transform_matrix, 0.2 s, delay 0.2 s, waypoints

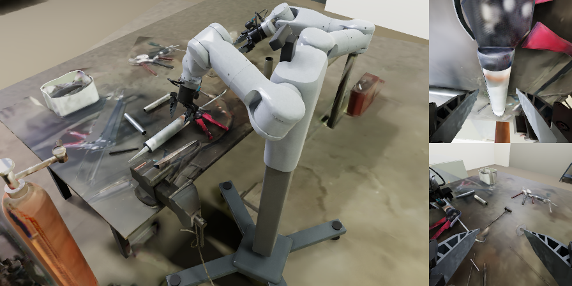R 360 -396 214, 75 31 -59, 39 -92 1, 82. L 446 17 68, 19 43 -88, -96 27 -7, 69. Camera -146 913 963, 30 -65 -70, -91 -42 0
right matrix: 0.536 0.391 0.749 0.360 0.239 -0.921 0.309 -0.396 0.810 0.013 -0.587 0.214; gripper: 0.082
left matrix: -0.213 -0.959 0.186 0.446 -0.862 0.274 0.427 0.017 -0.461 -0.070 -0.885 0.068; gripper: 0.069

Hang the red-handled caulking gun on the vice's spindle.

left matrix: -0.229 -0.953 0.199 0.451 -0.861 0.294 0.416 0.028 -0.455 -0.076 -0.887 0.045; gripper: 0.068
